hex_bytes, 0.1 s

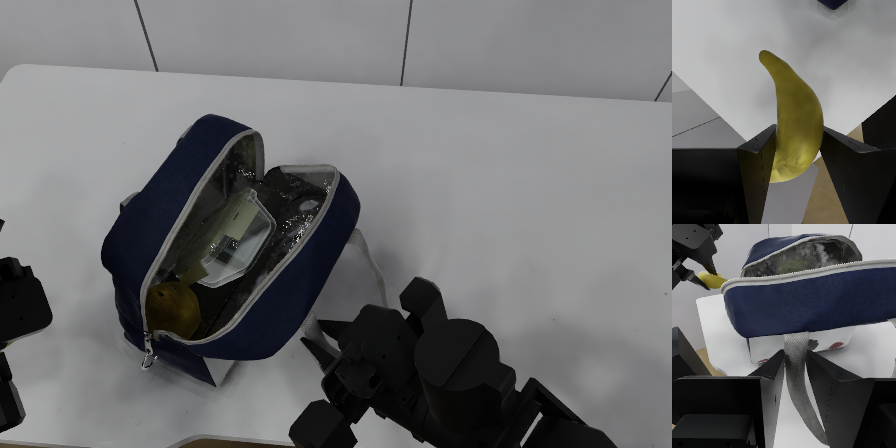R -18 540 244, -73 34 59, 63 -2 78, 16. L -354 553 252, -25 88 41, 37 48 -80, 31. Camera 673, 0 82 57, 100 0 0

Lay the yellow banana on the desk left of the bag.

800800800800800800FFF80F84F8888027FF7DDC5D
